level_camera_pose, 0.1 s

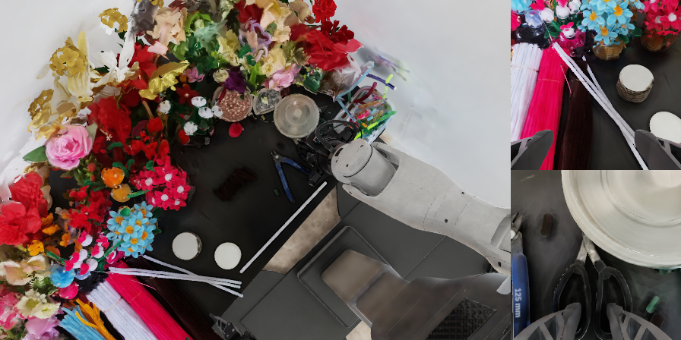R 135 1256 131, -31 92 24, 60 0 80, 22. L -104 1105 -239, -48 72 51, 73 0 68, 61. Camera 1269, 0 100 7, 100 0 0
R534814283469592524560500580022 L474776190452572551573500568061

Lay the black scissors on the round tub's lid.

R533814283469592524560500580021 L474776190453572551573500568062
